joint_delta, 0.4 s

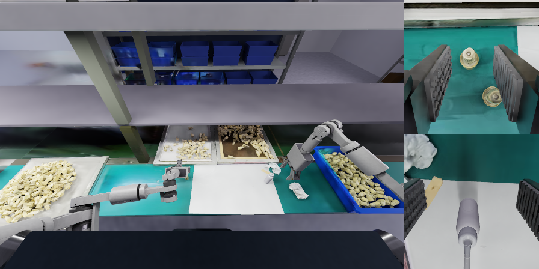R joints -85 59 91 -104 50 101 114, 429 -462 121, -1 -1 -100, -100 -1 1, 68. L joints 56 103 -29 -82 6 84 -82, 473 117 82, 56 -1 -83, -2 -100 0, 32. Torso joints 190. Base. Camera 59 1 818, 69 0 -73, 0 -100 0

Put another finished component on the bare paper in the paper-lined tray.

R500500500500500500500501 L494510529498506517475501 B500500500
